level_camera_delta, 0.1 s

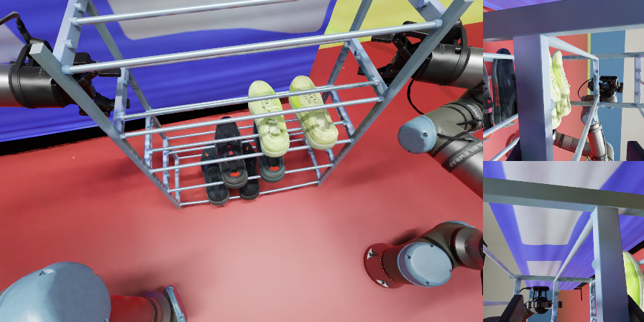R 275 361 435, -92 13 36, 14 99 2, 87. L -242 368 341, 95 23 20, 23 -97 4, 87. Camera 928, 0 90 43, 100 0 0

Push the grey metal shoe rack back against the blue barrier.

R493501532500499500501 L494501526500499500501
